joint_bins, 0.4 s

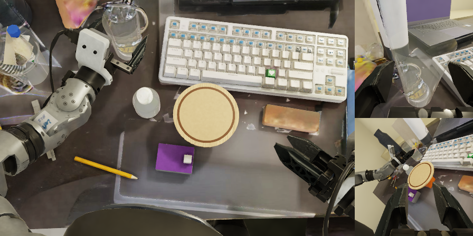R joints 15 -45 -23 -25 74 48 38, 215 -152 153, 56 78 -26, 50 -57 -65, 35. L joints -44 55 -74 20 -69 -30 13, 399 139 81, 93 -34 -16, -34 -94 0, 79. Camera 100 0 729, 23 3 -97, 14 -99 0

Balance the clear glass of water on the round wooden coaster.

140 108 96 110 107 116 141 115 128 128 128 128 128 128 128 255
